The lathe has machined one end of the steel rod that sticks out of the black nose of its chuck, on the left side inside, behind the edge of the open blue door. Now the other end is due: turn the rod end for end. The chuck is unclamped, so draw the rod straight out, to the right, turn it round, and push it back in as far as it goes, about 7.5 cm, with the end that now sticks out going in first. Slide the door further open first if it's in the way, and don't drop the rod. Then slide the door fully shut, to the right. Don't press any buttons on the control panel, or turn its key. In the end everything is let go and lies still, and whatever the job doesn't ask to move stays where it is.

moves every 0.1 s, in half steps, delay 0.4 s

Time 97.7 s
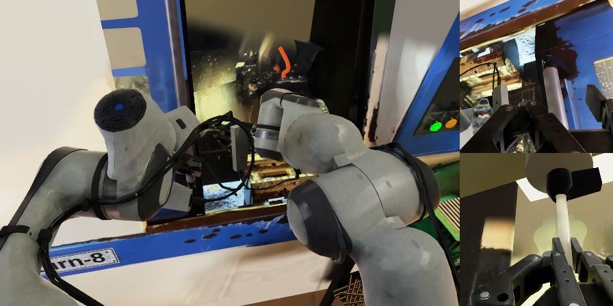C545 R482676451416526547492408537012e550597321 L472642374509588546402501518050e456598224

R551494488496492499490 L515496495498506500500
R546494485496492501490 L529492490494512503500
R545494469496492501490 L556482485491526504500
R548496454496492501490 L580472480487538505500
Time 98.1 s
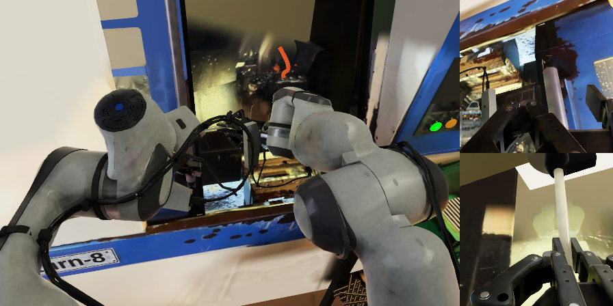C545 R491676454416526548493408537012e552597322 L472642374509588546402501518050e456598224

R544490424500494500490 L587470485483544505500
R541480398504494499490 L588472491482544503500
R533472389508496498490 L578480501482540502500
R531462380510496500490 L570490513480538502500
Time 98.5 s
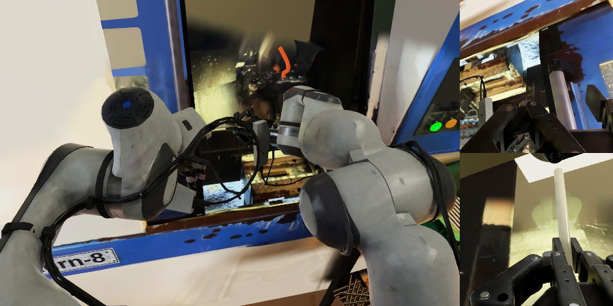C545 R498676455416526548493407537012e555597323 L476642372509590543403499523050e454598225

R531458376511498504490 L565498520478536502500
R530458372513500506490 L564502526478536502500
R533460369513500506490 L565504528478538502500
R535462369513500506490 L565506530478538500500
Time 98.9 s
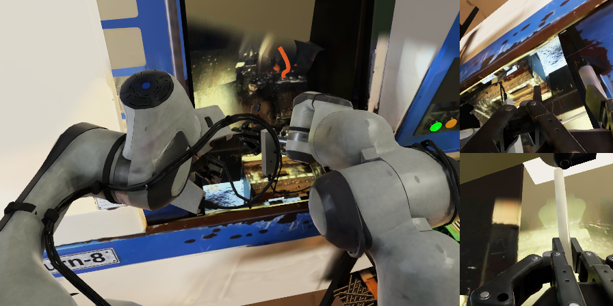C545 R503677448416527548492407537012e557592319 L486638367513592536409496541050e447597229

R536460373514500507490 L563506530478538500500
R540458374514502507490 L561508531476538501500
R543458375516502507490 L561508531476538501500
R543458379516502507490 L561508531476538501500
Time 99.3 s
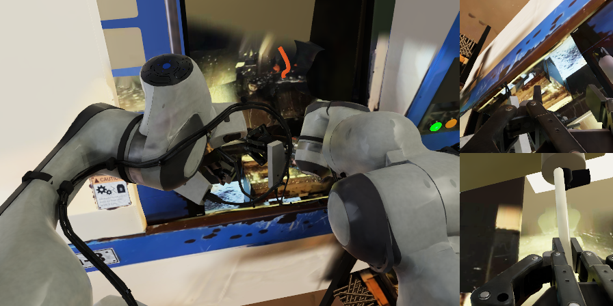C545 R506674434417524550492406532012e561584309 L493638368514595528417496555050e445591236

R548456381516500507490 L563508532478538500500
R550456382516500507490 L563508532478538500500
R551458388514500507490 L563508532478536500500
R551458386514500507490 L563510532476536501500
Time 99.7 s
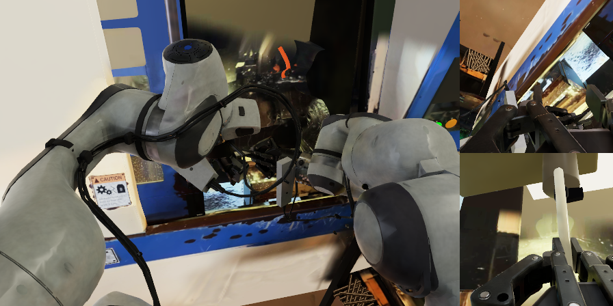C545 R511672420417521552493404527012e565578299 L499639369514597518428498569050e445584246

R552460384516498507490 L563510532476538501500
R549462386516496507490 L561510533478536500500
R551462384515494505490 L566512534476538503500
R550462382515494505490 L572514535476542503500
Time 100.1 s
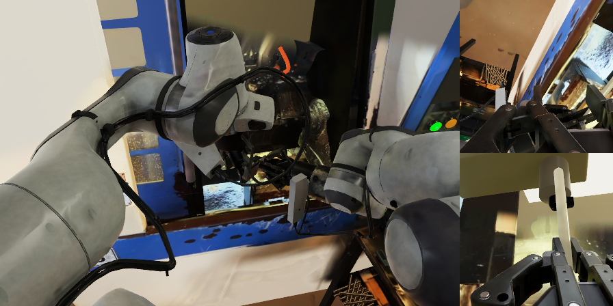C545 R518668408417517554495403522012e570573289 L506640371513599508440502580050e447578256

R537466399511494504490 L563512532478534500500
R534466402511494504490 L568522534476536503500
R528468403511492504490 L572532533474540503500
R523470412511492504490 L564558524478534500500
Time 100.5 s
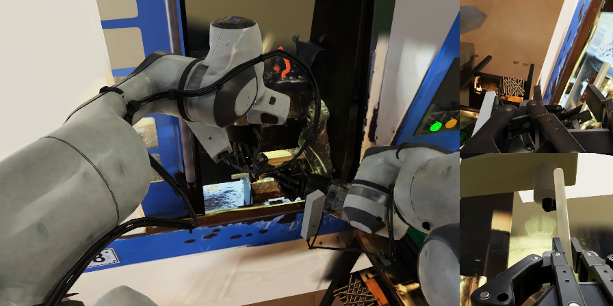C545 R526666397418512556497401516012e574571279 L512641372510599498455507589050e451574266

R517474421511494504490 L555574520482524500500
R511476433509494504490 L541582512485516497500
R503480442507492503490 L531562512491510494500
R499482451507492503490 L526556509495506493500
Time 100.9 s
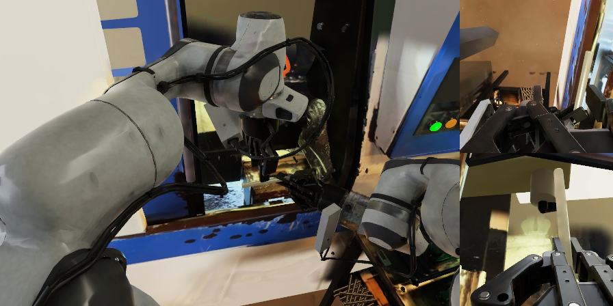C545 R532663388418510556497401513012e578570270 L519643374505599488471513595050e457571276

R496484458507492503490 L524552508496504491500
R494486460505492503490 L524552506496504491500
R495488462505492503490 L521550504496502491500
R495488462505492503490 L521546504496502493500
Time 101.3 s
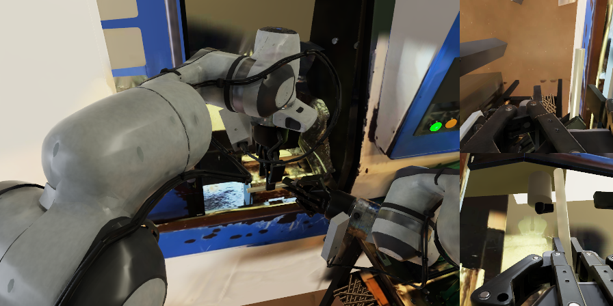C545 R535662384418508557498401511012e579570265 L523652374501598482478518596050e462570283

R495488462505494503490 L522542506496502493500
R497488462505494503490 L522540506496502493500
R497488464505494503490 L522540508496502493500
R497486464505494503490 L522540508496502493500
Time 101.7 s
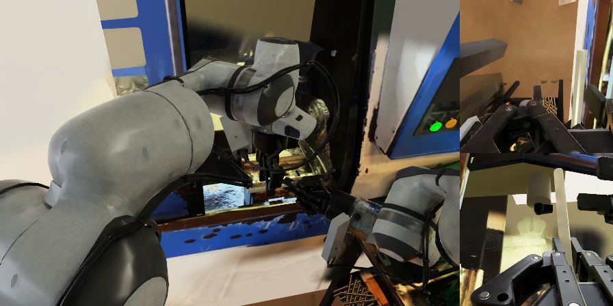C545 R535662383418508557498401510012e579570264 L523656373501598482479518596050e462570283

R497486464505494503490 L522536508496502493500
R497486464505494503490 L522530510496502493500
R495486466505494503490 L522526510496502493500
R495484466505494503490 L522524510496502493500
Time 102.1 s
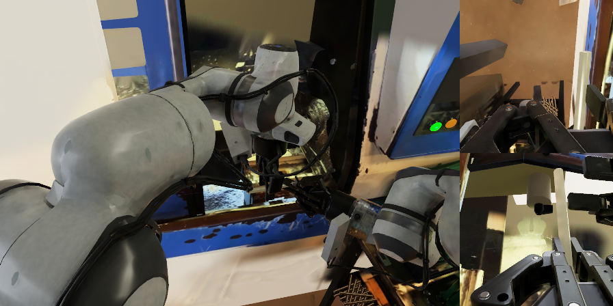C545 R535662383418508557498401510012e579570264 L523659373501598482479518596050e462570283

R498486470504494501490 L522524510496502493500
R499488472504494501490 L523524512496502491500
R499488474502494502490 L516522511496502493500
R497490474 L510516510
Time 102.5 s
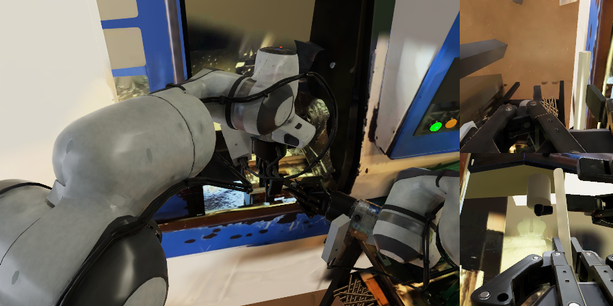C545 R535662382418507556498401510012e579570264 L523660372501598482479518596050e462570283

R497490474 L507510507
R497490476 L507506507
R497490476 L507504505
R497490476 L505504505
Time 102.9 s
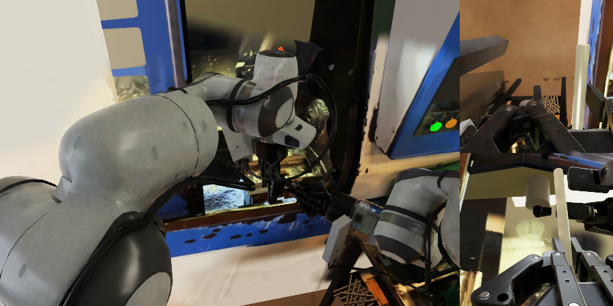C545 R535661382417507556498400509012e579570263 L525662373503598481480519596050e463570284

R497490476 L505504505
R497490476 L505504505
R498492478 L505504505
R499492484 L505504505
R500494490 L505504505
R499496496 L505504505
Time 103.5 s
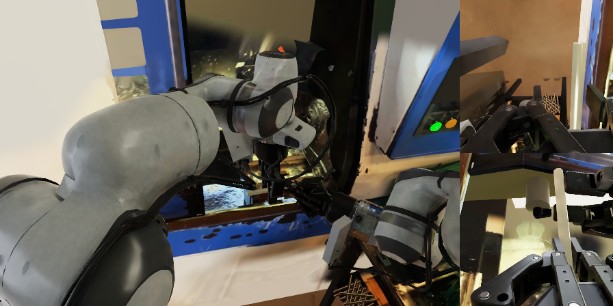C545 R534661381417507555498400509012e579570263 L525663373503598481480519596050e463570284

L503502504
hold
hold
hold
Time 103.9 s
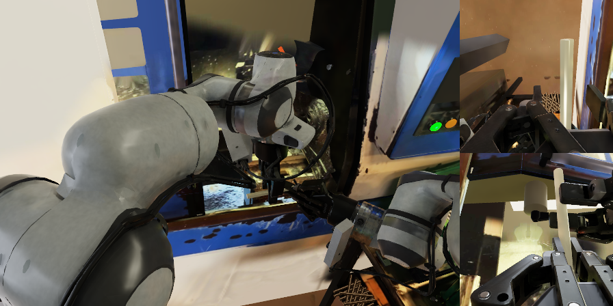C545 R534660379416506554498400508012e580570261 L525663373504598480481520596050e463570285

hold
hold
hold
hold
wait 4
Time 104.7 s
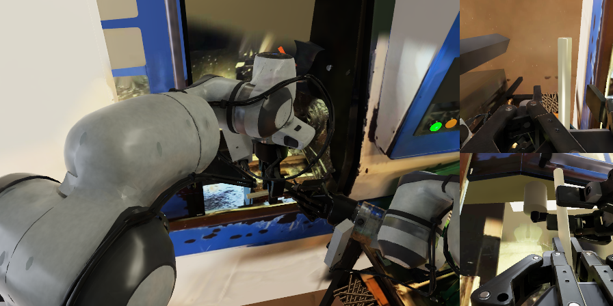C545 R534660379416506554498400508012e580570260 L525663374504598480481520596050e463570285

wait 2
L500502498500500502460
L500502498500500502460
L500502498500500502460
L500502498500498500468
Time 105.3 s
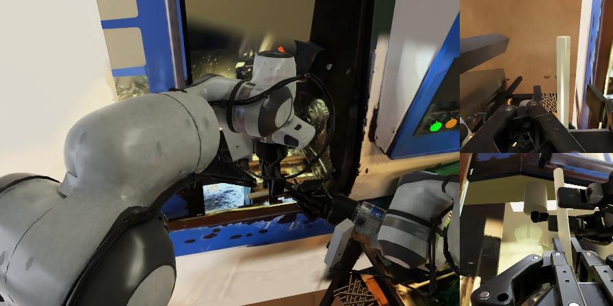C545 R534660378416506554499400509012e580570260 L526663374505598480481520596050e463570285

L500500500500498500484
L498500500500498502488
L498500500500498502488
L498500500500498502488
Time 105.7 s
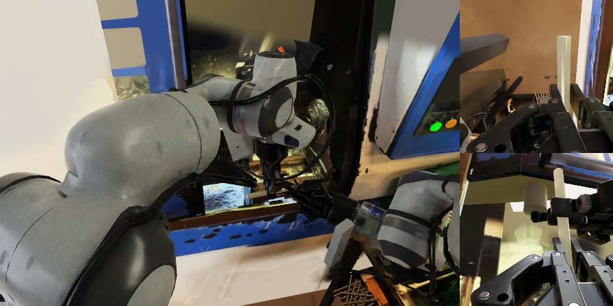C545 R534660379416506554499400509012e580570260 L526663374504598480481520596014e463570285

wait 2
R500500502502500500533
R500500502502500500533
R500500502502500500532 L498500500499476506490
R500504502500502500520 L498500500500454510490
R500506502500502498508 L498498500497414517490
